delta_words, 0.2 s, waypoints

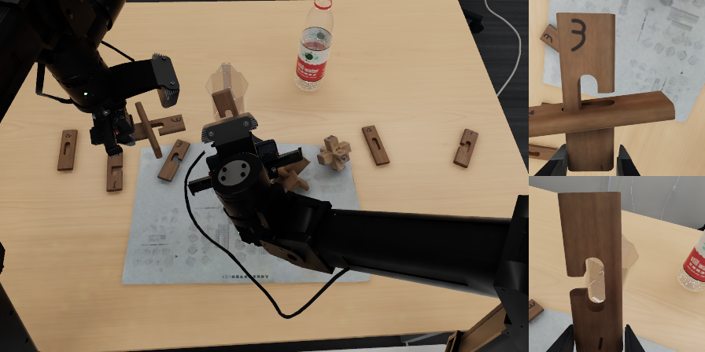R -25 551 354, -19 32 93, 95 -17 25, 28. L -185 502 334, 15 99 3, 31 -1 -95, 28. Camera 704, 3 88 47, 100 -3 0

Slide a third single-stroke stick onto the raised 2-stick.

R left 38 up 16 near 49 tipaway 5 ccw 1 tipleft 9 close 28 L right 0 cw 1 close 28
